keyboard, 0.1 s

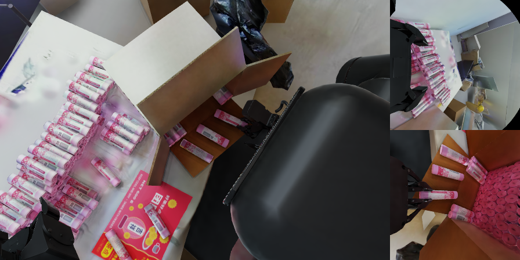R 161 918 194, -50 82 26, 45 -1 89, 19. L -397 668 -63, -53 57 64, 77 1 63, 105. Camera 946, 0 98 19, 100 0 0

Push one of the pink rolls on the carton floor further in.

R> a7 r7 w2 e3 x12
